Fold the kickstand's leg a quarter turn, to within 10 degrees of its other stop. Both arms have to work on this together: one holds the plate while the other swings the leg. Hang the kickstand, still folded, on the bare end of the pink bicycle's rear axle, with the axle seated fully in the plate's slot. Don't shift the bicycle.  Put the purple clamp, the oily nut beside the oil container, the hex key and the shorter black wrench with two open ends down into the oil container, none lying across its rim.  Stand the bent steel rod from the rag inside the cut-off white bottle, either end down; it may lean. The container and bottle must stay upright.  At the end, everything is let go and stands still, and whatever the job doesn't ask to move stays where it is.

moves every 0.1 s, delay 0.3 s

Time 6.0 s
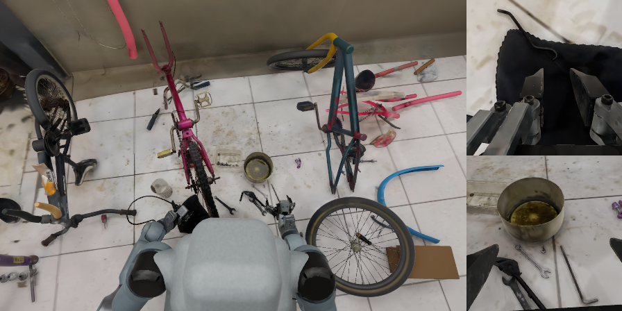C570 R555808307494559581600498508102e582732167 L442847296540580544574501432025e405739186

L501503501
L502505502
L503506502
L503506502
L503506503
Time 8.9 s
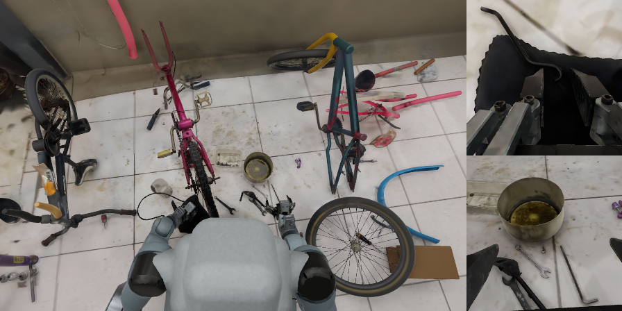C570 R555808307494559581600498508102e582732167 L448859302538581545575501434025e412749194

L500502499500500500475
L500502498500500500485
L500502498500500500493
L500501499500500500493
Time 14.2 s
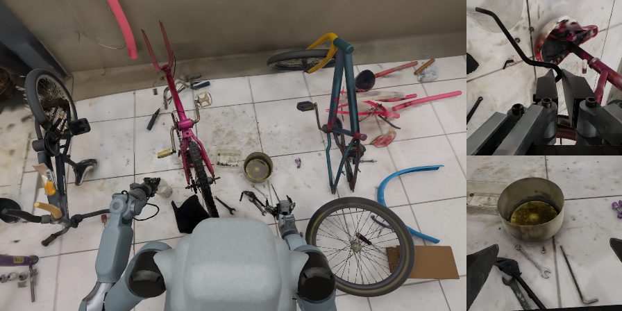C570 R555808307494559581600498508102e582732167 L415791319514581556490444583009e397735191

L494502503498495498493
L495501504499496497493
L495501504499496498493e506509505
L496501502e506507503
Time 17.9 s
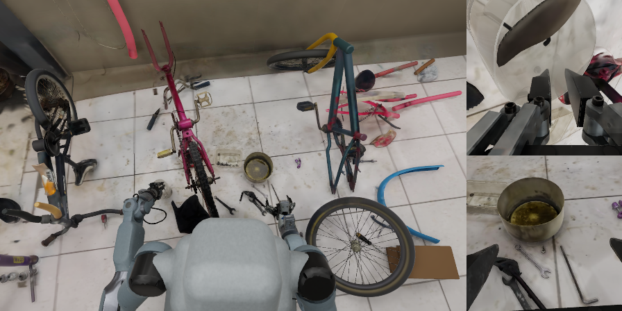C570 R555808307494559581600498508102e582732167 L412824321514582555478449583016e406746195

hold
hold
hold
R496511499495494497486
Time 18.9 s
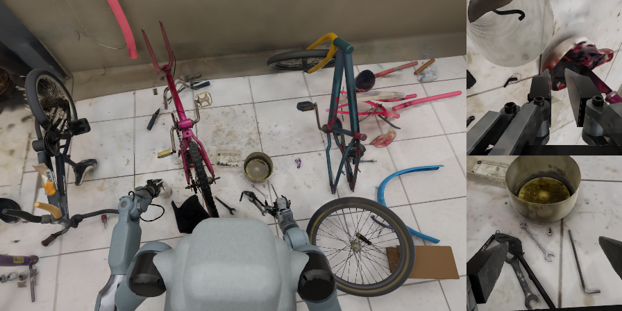C570 R552818306485571568596494527078e592737176 L413814322513582556478447582016e405744194

R489527502489485494484e529513549
R493516502493490496490
R494513502494492496485
R493517499493491496486
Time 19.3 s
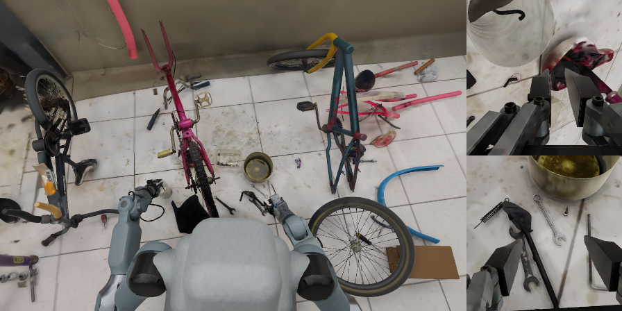C570 R548829305478583551587493548053e605740192 L413814322513582556478447582016e405744194

R498518500494489494490e542482569
R496511499496493497500
R498508500497494497487
R496509499496495498487
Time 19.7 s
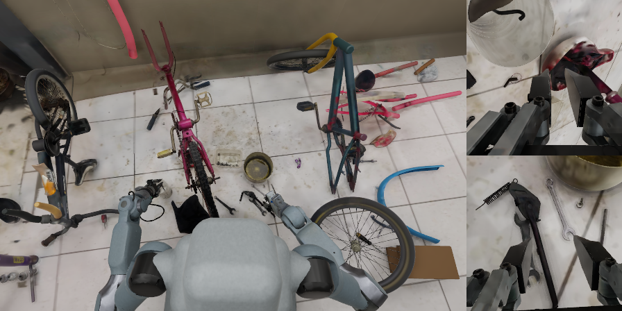C570 R545835306477588541581495558039e619738212 L413814322513582556478447582016e405744194

R499509501497495498490
R499508501498496498500
R499508499497496498500e506493529
R498508500497496498500e506491532
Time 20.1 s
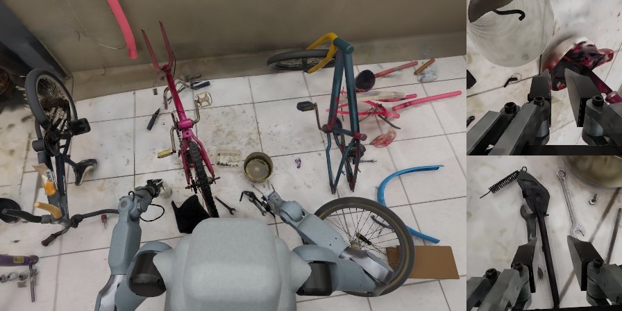C570 R544838306476591535577495564026e625735226 L413814322513582556478447582016e405744194

R500508502497495497500
R500505500498497498500
R501502501
hold
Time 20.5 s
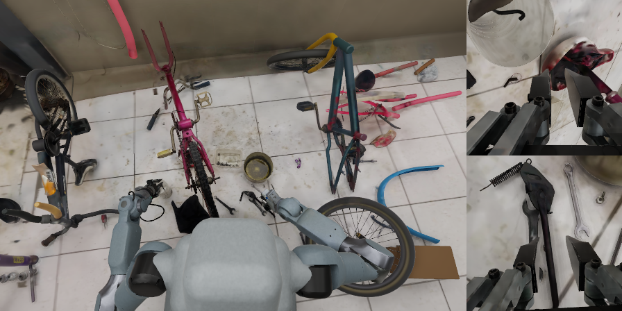C570 R543841306477593530573497568026e627733235 L413814322513582556478447582016e405744194

Re502497504
Re502497504
hold
hold
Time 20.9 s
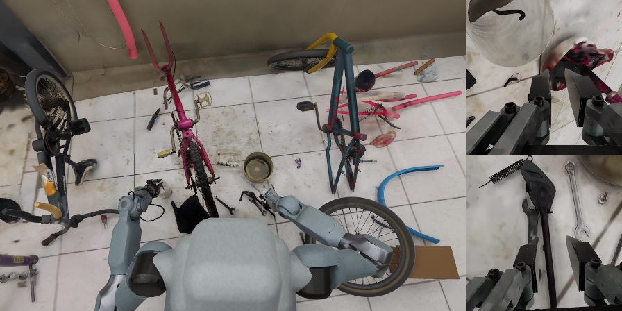C570 R543841306477593529573497569026e627732238 L413814322513582556478447582016e405744194

hold
R498515499
R496529498
R494538496
R497525497
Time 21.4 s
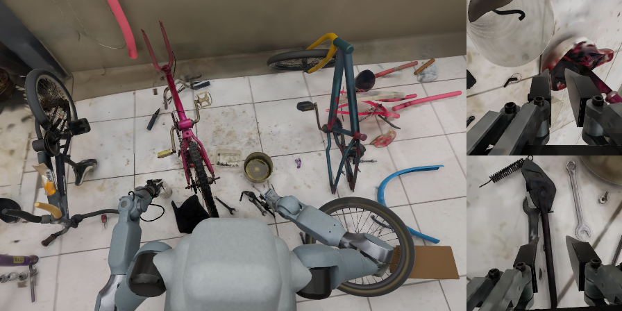C570 R543843306477593529573496569026e626733239 L413814322513582556478447582016e405744194

R497520500e494505514
R494521505e492506517
R495517503
R497509501
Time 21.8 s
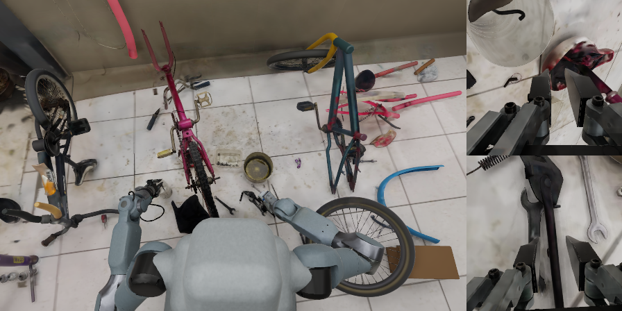C570 R541854305477593529573497568026e622738241 L413814322513582556478447582016e405744194

R499503501500500500473
R498501501500500500473e500499505
R498500500500500500483e501498505
R499500500500500500490
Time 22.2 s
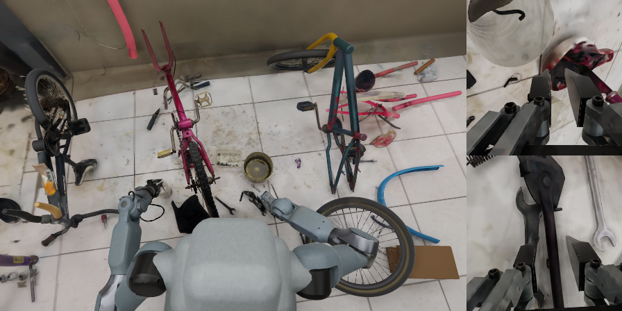C570 R540858307477593529573496568017e620739245 L413814322513582556478447582016e405744194

R500500499500500500490
R500500499500500500490
R501493500
R502487500
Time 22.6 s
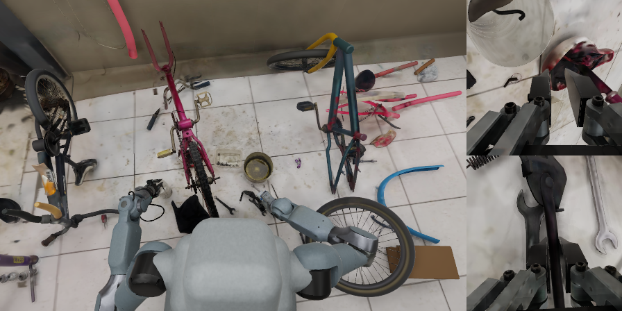C570 R540858307477593529573496568010e621738246 L413814322513582556478447582016e405744194

R504465501
R505445503
R501459504e517476503
R495483504e507489505
R496498499
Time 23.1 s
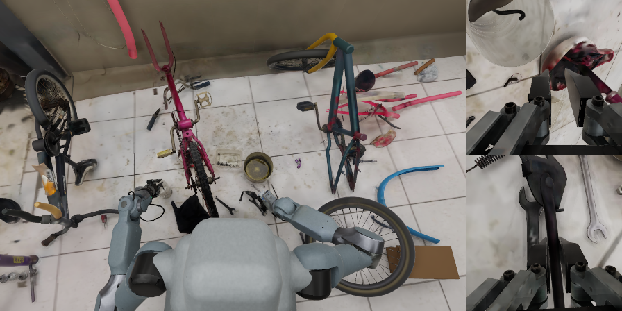C570 R544847305479594528573496568010e624734245 L413814322513582556478447582016e405744194

hold
hold
hold
R502486506506499502490 L482487510503504507500
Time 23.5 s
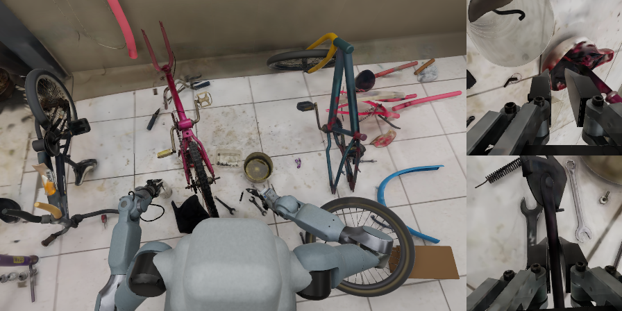C570 R543843306478593529573496568010e629728245 L413814322513582556478447582016e403743195

R505472512512499503490 L464475521506508513500
R506467513515499503490 L458465529508510515506
R502466513515499503490 L461464530507510515506
R500467514514499503490 L468462531507510515507
R500467515514499503490 L472460533508511515500
R498467517514499503490 L479458534508512514505
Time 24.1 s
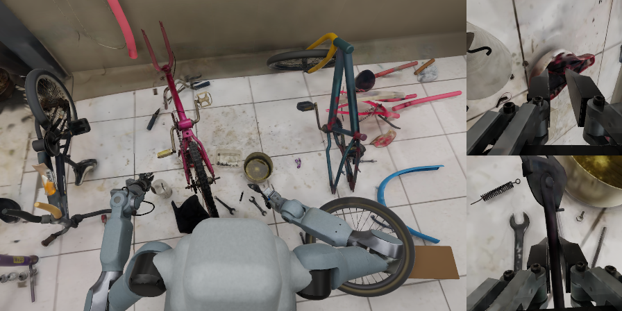C570 R545832311474585546572485568010e633722241 L398803331506578562501438578020e396739199

R497468516514499503490 L483457534508512513500
R495468518515499503490 L490455534508513512506
R495469518514499503490 L494456533507514512500
R493470518514499503490 L501456534507514512500
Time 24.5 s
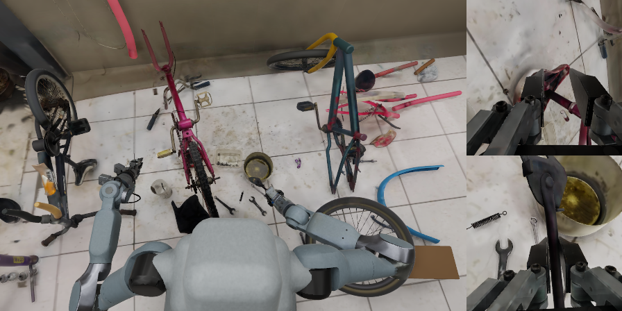C570 R545819318471573562572474564010e636716238 L389787345502571570526432568026e386733206

R492470519515499503490 L506456533507514511500e484487523
R490471518514499503490 L514458531507516510500e484485523
R490472518514499503490 L517458531507516510500
R488471519515499504490 L522461528506516510500
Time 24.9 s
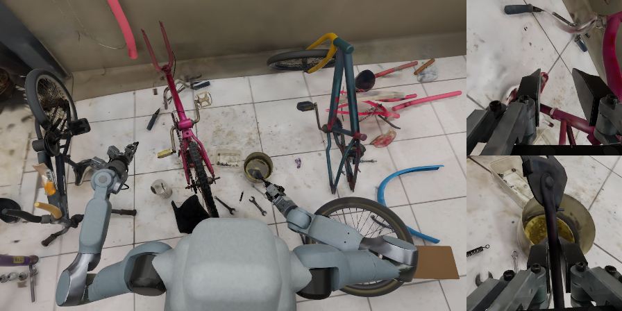C570 R543808325467557576572463559010e637715237 L389770358506564576550432553030e379727215

R488473519514500503490 L527463527505517509500
R489478517512500502490 L528469521504515507500e480463524
R489480515511499503490 L526474517503512506500e482461520
R491481515510499503490 L525481513502512506500
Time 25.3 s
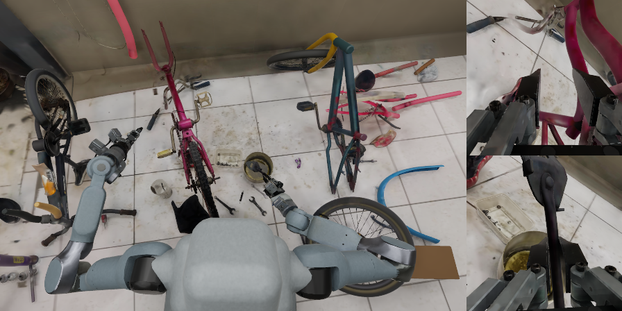C570 R540797333465539585573454551010e636717237 L397755370517559579570436533030e373718225

R491481515509498503490 L527482512502512505500
R489479516509497503490 L528481511502512504500e494480519
R490478517509497503490 L530480510503512504500e495484520
R489478517509497503490 L530483508502512504500
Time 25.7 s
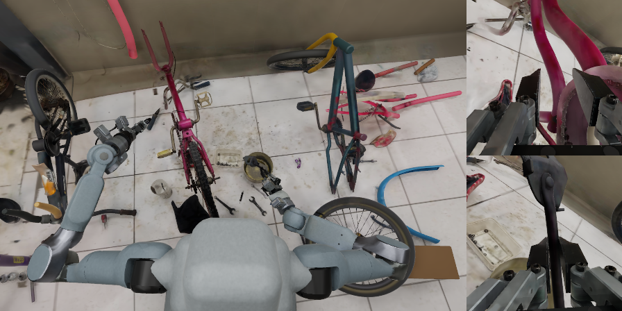C570 R535790337462526589573450546010e634720238 L407746376526557578579441517030e368708234

R489479517509497504490 L534485506501513503500
R489479517509496504490e493512502 L534483507501513503500e503504523
R494487511506498502490e495508499 L519488505501507502500e499491513
R495488511506499502490 L520490502501507502500
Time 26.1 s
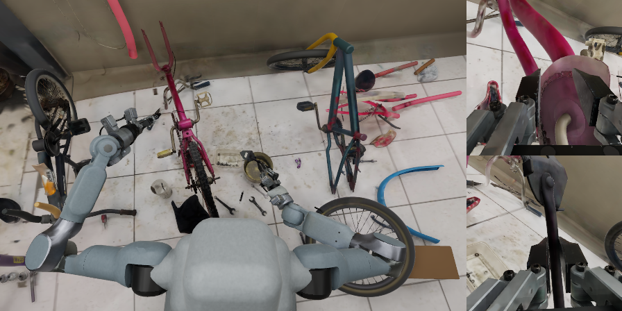C570 R531782343456513589573448543010e632723240 L420739379537557573584445501030e367705241

R491485511507497503490 L529491500500510502500
R489480515508497504490 L537488500501513502500
R494486512506498502490 L522491501501508502500e496477512
R493486510506498502490 L520494498499508502500e496475512
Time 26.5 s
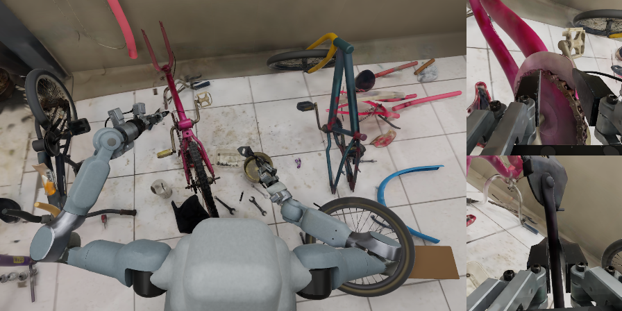C570 R528777347452503588573446542010e631726241 L430735380544558568585448489030e368704248

R491484511508497503490 L529494496499511502500
R489480514509497504490 L534492495499512502500
R494487511506498502490 L521495497499507502500
R495487511506498502490 L520495495499508501500
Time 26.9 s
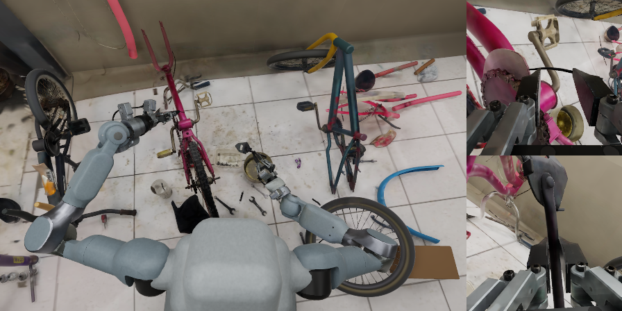C570 R524772351448494585573445540010e628729243 L442732380553559561583450477030e367696254

R492484511507497503490 L529495491498511501500
R490482513508497503490 L534495490498512502500
R494487509506498502490 L522496494499508501500
R495487509506498502490 L521497492498508500500
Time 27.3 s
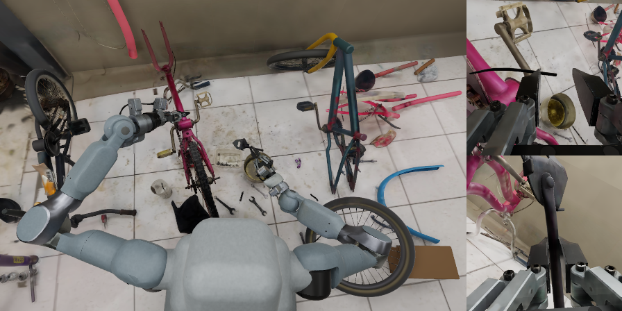C570 R521767355446484582574444538010e626732246 L452730377560561552580450467030e368687260

R493485509507497503490 L526498488497510500500
R492482512509497504490e487513507 L533496485497512501500
R495487509506499503490e490510504 L520498490498507501500
R497488509505499502490 L518498489498507501500
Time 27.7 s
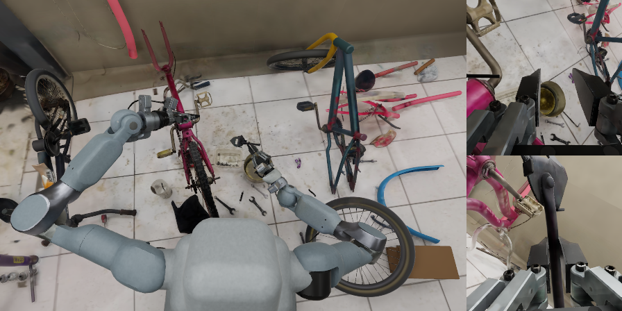C570 R518762358442475578574443536010e623735249 L464728374566562542575449457030e370677266

R494485508507497503490 L525497483496510500500
R493482510508497503490 L530496482496511500500
R496487508505499502490 L518498489498507500500
R497488507504499502490 L513499489497506499500
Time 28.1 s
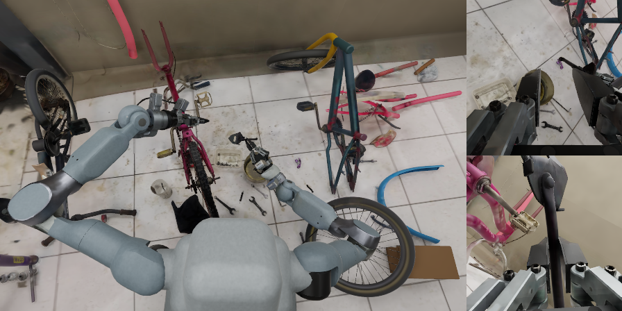C570 R516758361440466573574442534010e620738252 L474728368571564530568447450030e373668271

R496488505504499502490 L513498489497506499500e510479508
R497488506504499502490 L513497490498505500500
R498490505503499502490 L509498492498504500500
R498492504503500501490 L508498493498503500500
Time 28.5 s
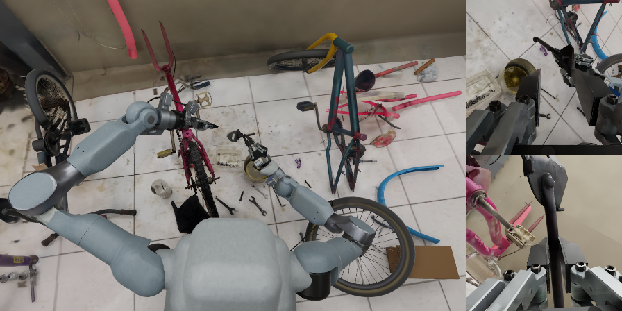C570 R514754363439461569575442532010e617740255 L482727363574564519562444445030e377660276

R498492503 L507499495499503500500e510482505
R499493503502500501490 L506498496e511479504
R499493503 L503499497499502500500
R499493503502499501490 L503499496
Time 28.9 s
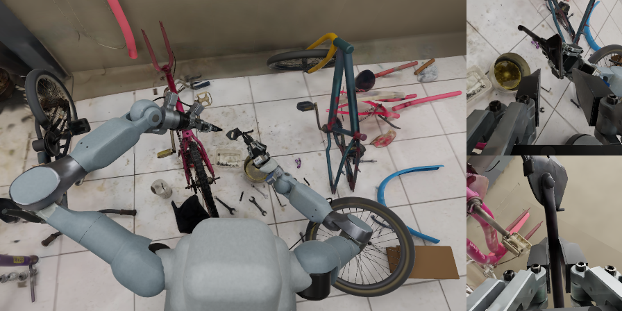C570 R513752364439458567575441531010e616740256 L486726360576564514559443443030e380655278

R499493503 L504499497498502500500e510484504
R499494503502500501490 L504499496e513479504
R499496502
R500497502e500497506
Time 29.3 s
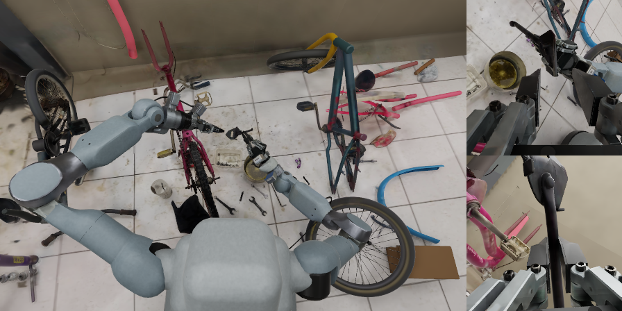C570 R512750365439456566575441531010e615741257 L488726358576564511557441443030e383650279

R501497502e501496505
hold
hold
hold
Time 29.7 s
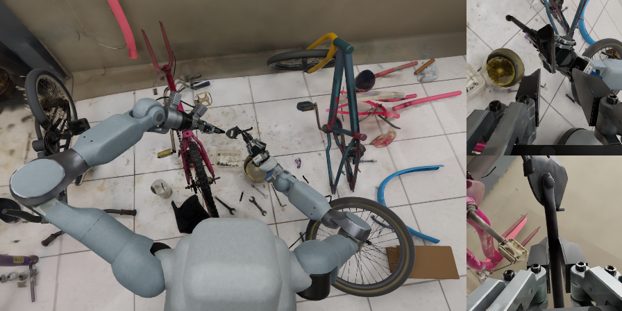C570 R512749365439455565575442530010e615740258 L488726358576564511557442443030e386646280

hold
L508508502
L515514503
L515517502500499501500e515491513
L512512502e515487510
L504508500
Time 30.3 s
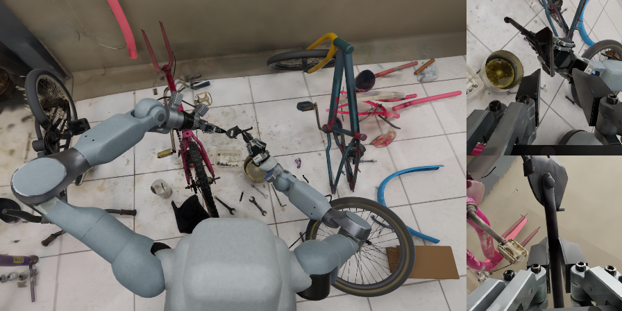C570 R512749365439455565575442530010e615740259 L491728358576564511557442442030e387645282

L503507501
L505506502e511492506
L506507501e513489507
L503506501
